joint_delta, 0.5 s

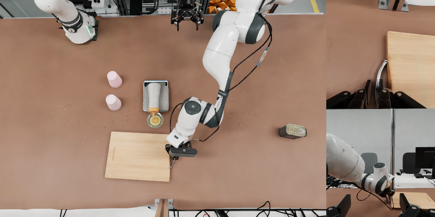R joints 84 33 12 -99 -92 83 132, 227 124 325, 100 2 0, 2 -100 0, 82. L joints -43 74 18 -55 -15 157 -29, 773 68 22, 49 -18 -85, -6 -98 17, 16. Camera 853 25 1063, -32 -2 -95, 0 100 -2

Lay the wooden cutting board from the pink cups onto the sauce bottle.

R500500500500500500500499 L501500495499503501498501
